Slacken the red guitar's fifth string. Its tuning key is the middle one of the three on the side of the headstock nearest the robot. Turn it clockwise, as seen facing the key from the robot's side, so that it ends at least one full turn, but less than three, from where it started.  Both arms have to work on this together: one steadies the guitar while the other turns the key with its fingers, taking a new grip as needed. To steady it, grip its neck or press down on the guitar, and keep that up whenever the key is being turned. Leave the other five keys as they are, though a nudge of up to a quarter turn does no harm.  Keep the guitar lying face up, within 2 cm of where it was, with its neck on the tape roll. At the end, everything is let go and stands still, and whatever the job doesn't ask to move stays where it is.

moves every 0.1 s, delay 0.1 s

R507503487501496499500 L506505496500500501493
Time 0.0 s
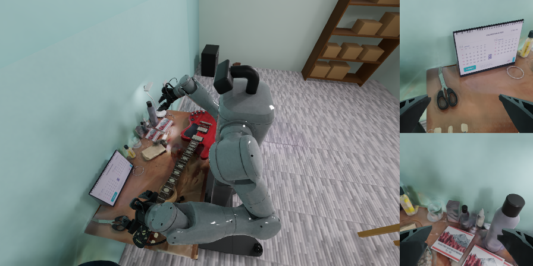C549 R430665453418557493491499600079e542661420 L430667298426558533543502590079e555652285

R514505475502491498500 L513509492501499502493
R518508468503489498500 L518514488502499501484
R519509467503489498500 L518515488501499501488
R519510466502489497500 L517515487501499501493
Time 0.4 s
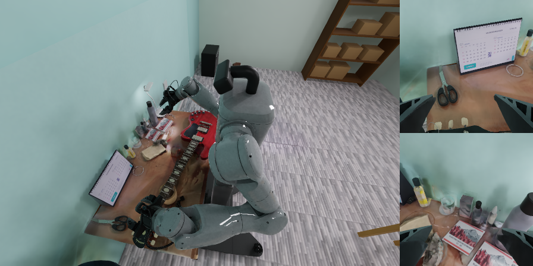C549 R434666444420558485479497598079e547660419 L435670295424555534543503590065e560650288

R513507477501492498500e510500493 L512511492
R513506477502492498500e509500492 L512512491501499500488
R515507472502491498500 L514512491501499502488
R519509466502489498500 L517516488501498501493
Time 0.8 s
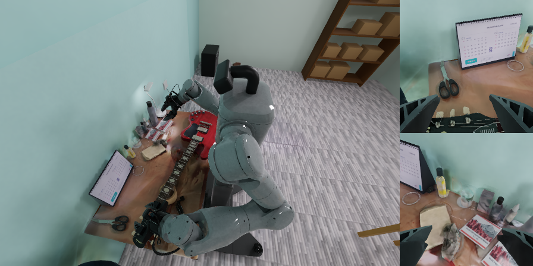C549 R440669434424561477467495594079e553660417 L440674292422553534542502591054e566647292

R514508477502492498500 L512512491
R513508477502492498500 L511512492501499501488
R515509472502490498500 L512513491501499502488
R519511467502489497500 L516518488502499501493
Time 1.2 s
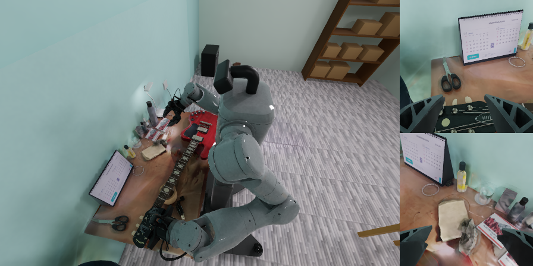C549 R446672423429564469455493589079e559659417 L444678288421551534541502591042e570645295

R514508478502492498500 L511512492
R513509477502492498500e514494507 L511513491501499500488
R516511472502490498500e516493509 L512514491501499502488
R519513467503488497500 L515518489501499501493
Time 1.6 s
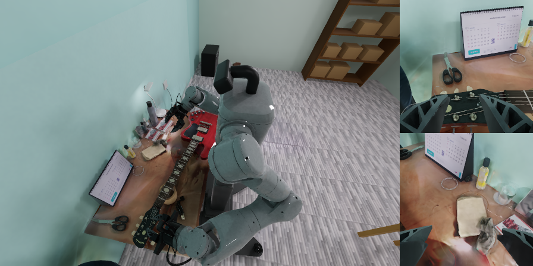C549 R451676413435567463444492583079e564657418 L449683285419548534540502592031e572643297

R514509478502492498500 L511513492
R513508478502492498500 L510513492501499501494
R516511473502490498500 L511515491501499502494
R519513467502489498500 L514519490501499501500
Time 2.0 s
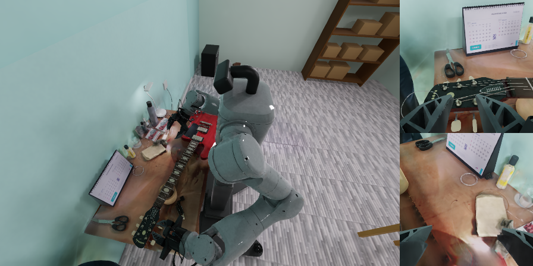C549 R457680403442570457434491575079e568655420 L453689282418546534540502592024e574642299

R514510477501493498500 L510513493
R513509477501492498500e505495511 L509514493501499501500
R515512473503490498500e504495514 L510516491502499502500
R519515469503488498500 L512520490
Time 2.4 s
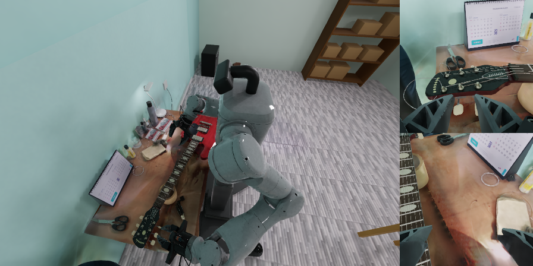C549 R463684393450572453425491566079e571654422 L457695279417543534539501592022e574642299

R513509478501492498500 L508513493501499501500
R513510478501492498500 L507512493
R515513474502490498500 L508516492501499502500
R516514472502490498500 L509518491
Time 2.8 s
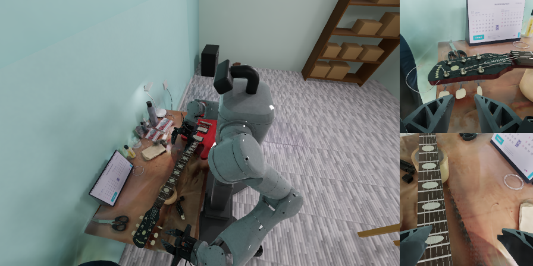C549 R467688385457574449418491557079e572653424 L460700276416542534538501592022e574643299

R512511478502492498500 L507514493501499501500
R510508483501493499500 L504510494
R508507486501494499500 L503509496501499501500
R507507488501496499500 L503508496
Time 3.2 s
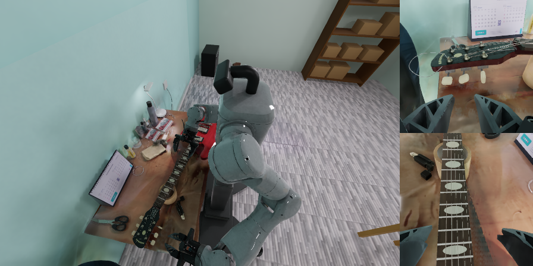C549 R473693375465577446411492546079e571653425 L463706274415540534537500593022e572644299

R505505489501497499500 L503507497
R504504492501497499500e496500506 L502505497501500501500
R503503493e496500507 L501503498
R503503495501498500500 L501503498
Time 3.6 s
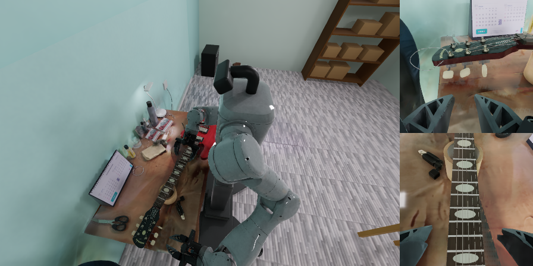C549 R475695371469578446409493542079e570653426 L464708273414538534537500593022e571645298

R503503495 L500502498
R502503496500498500500 L500502498
R502503496 L501502498
R502502496500498499500 L501503498
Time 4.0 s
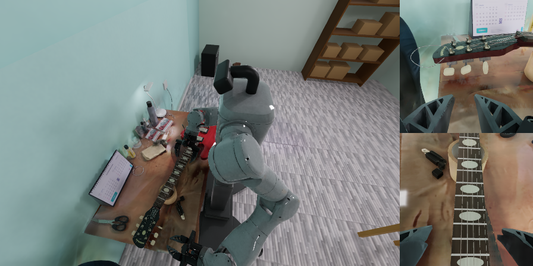C549 R476696369470578445409493540079e570653427 L465709272414538534537499593022e571645298

R502501497 L500501498
hold
hold
hold
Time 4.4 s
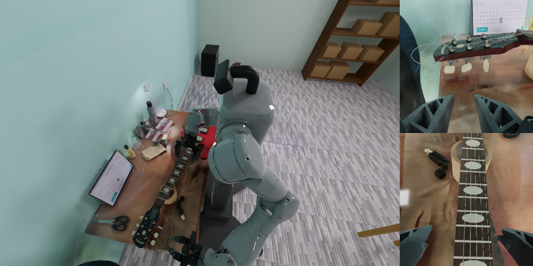C549 R477696368471578445408493538079e569653427 L465710272414538534537499593022e570645298

R495507497 L499500500518492494500
R489514494500500499500 L499500500536484487500
R487517490 L500501500542481484500
R488518487499500498500 L501500500543481484500
R491519485499500498494 L500499500542482484500
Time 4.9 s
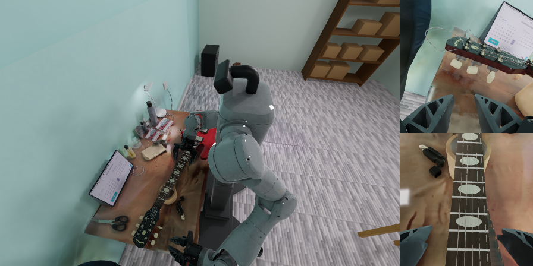C549 R473702366473579445408495538079e565655425 L465710272414538534511449585022e569646299

R490519485499500498494 L499500499542482484500
R494514488499499499490 L499500499542481484500
R495508493499499500494 L500500499542481484500
R498503496500500500460 L499499498542481484500
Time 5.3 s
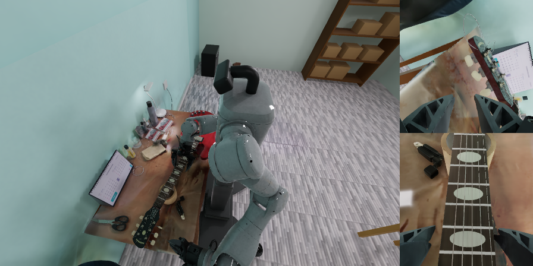C549 R471709361475579444407498538070e561658422 L465710272414538535475410536022e566649304

R499501498500500500460 L498499497542481484500
R499500499500500500460 L494503508536486484500e520484470
R500499498499500500460 L489505518533489485500e513488477
R500499498499500500460 L489503520525494489500e510490479
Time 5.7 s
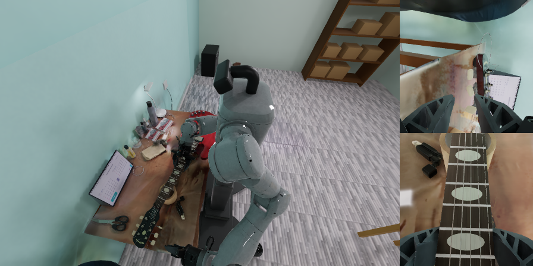C549 R470709361475579444408497538050e560658421 L463709269412536530463407502022e566649302

R500499499499500500460 L487503521518497492500e506492480
L489504516510499495500
L490502511506499497500
L490501507505499498500e502495485
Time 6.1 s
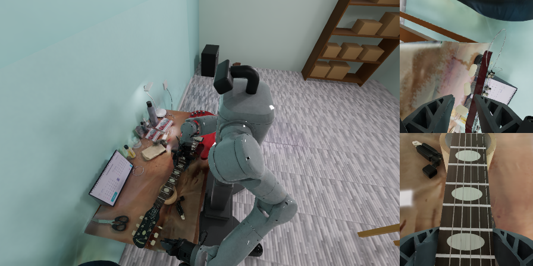C549 R470709361475579444408498538050e560658421 L457709275413537533454415475022e569646295

L491500506504499499500e503493481
L496504506502500498500
L497504506502500498500
L496502504502499499500
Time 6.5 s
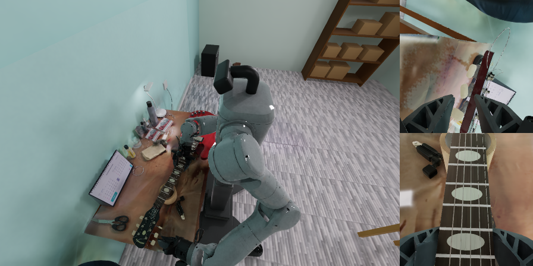C549 R470709361475579444407498538050e560658421 L454710276413537533453417470022e569645291

L495501503502499499500e500496488
L495502504503499499500e501495485
L498503505
L500503503
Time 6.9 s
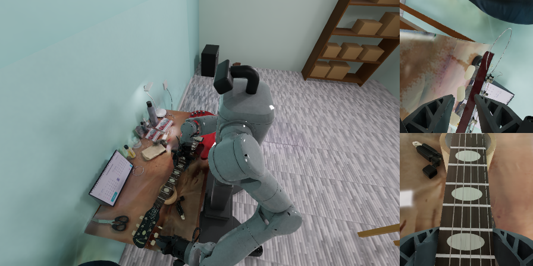C549 R470709361475579444408498538050e560658421 L452710277413537533453418467022e568644287

hold
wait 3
L494504503
L489506505
L489504505
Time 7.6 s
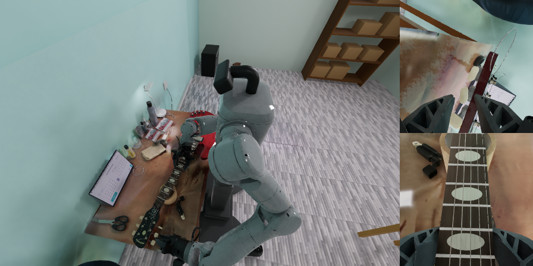C549 R470709361475579444408498538050e560658421 L451711278413537533452419466022e568644287

L493503503
L495503502e497499493
L498502502500500499478e499498493
L500500502500501499478
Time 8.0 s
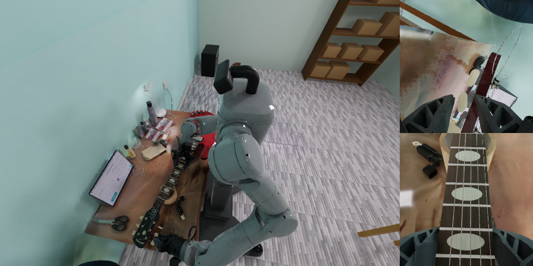C549 R470709361475579444408498538050e560658421 L447712279413537533453419466022e565646286

L501499501500500500490
L500499501500500501491
L500499501500500501491
L500499501481509507491
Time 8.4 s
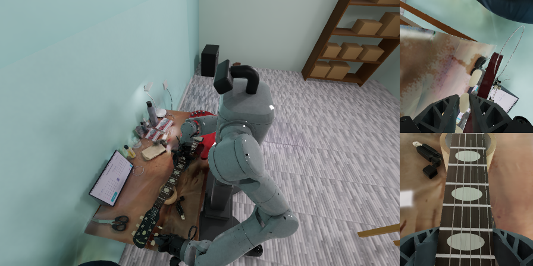C549 R470709361475579444408498538050e560658421 L448713279413538533452419466010e565646285

L500499501462517514491
L500499501456520517490
L500499501455520518490
L501499501455520517490
